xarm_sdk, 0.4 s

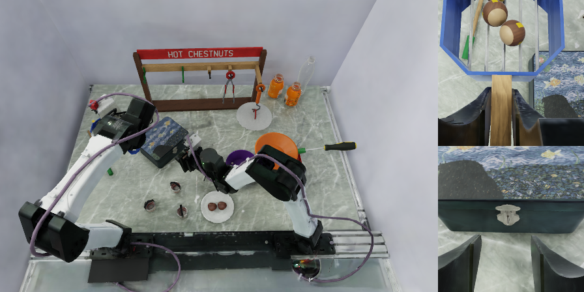R 328 122 67, 66 72 -21, 74 -67 0, 42. L 288 294 242, 56 56 -60, 73 -68 5, 16. Camera -175 17 953, 52 -4 -85, -2 -100 3
right.set_servo_cartesian([328.5, 122.2, 66.8, 179.6, -78.1, 48.1])
right.set_gripper_position(401)
left.set_servo_cartesian([287.5, 294.5, 241.9, 175.6, -52.7, 50.4])
left.set_gripper_position(152)

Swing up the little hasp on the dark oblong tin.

right.set_servo_cartesian([328.5, 122.2, 66.8, 179.2, -78.2, 48.5])
right.set_gripper_position(399)
left.set_servo_cartesian([273.9, 313.5, 246.9, 181.5, -56.1, 48.8])
left.set_gripper_position(5)
